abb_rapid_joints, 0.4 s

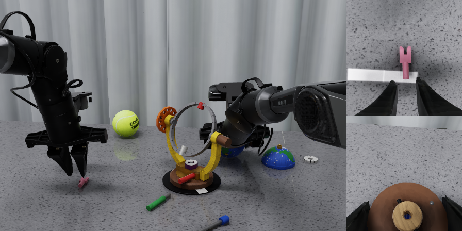R joints 26 123 -97 -38 19 48, 571 -94 34, 78 13 -62, 17 -99 1, 73. L joints -17 99 -78 0 57 -21, 375 191 45, 26 -7 -96, 6 -99 9, 19. Camera -311 -83 391, 94 12 -32, 13 -99 0
T_ROB_R: MoveAbsJ [26.4,123.4,-97.3,-37.8,19.1,48.4], vmax, fine, tool0;
T_ROB_R: g_MoveTo 73.1;
T_ROB_L: MoveAbsJ [-16.6,99.0,-78.0,0.3,57.0,-20.9], vmax, fine, tool0;
T_ROB_L: g_MoveTo 18.8;

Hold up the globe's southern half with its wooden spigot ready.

T_ROB_R: MoveAbsJ [26.1,122.1,-98.7,-32.6,21.7,43.6], vmax, fine, tool0;
T_ROB_R: g_MoveTo 32.7;
T_ROB_L: MoveAbsJ [-18.4,95.3,-80.2,-3.6,56.3,-23.0], vmax, fine, tool0;
T_ROB_L: g_MoveTo 87.8;
